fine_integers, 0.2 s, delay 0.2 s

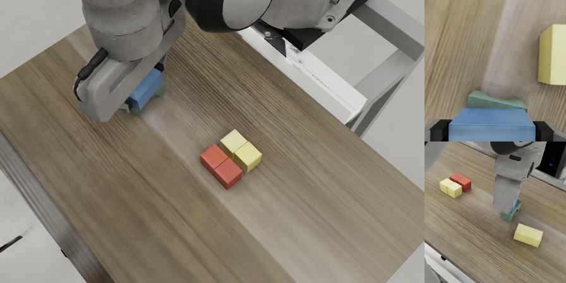R 320 -10 48, 1 0 -100, -96 -29 -1, 70. Camera 470 323 558, -29 -34 -90, -75 66 -1
32045,-1036,4812,-25136,18694,-85,7002

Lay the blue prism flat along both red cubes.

32002,-986,4811,-25158,18714,-22,6628
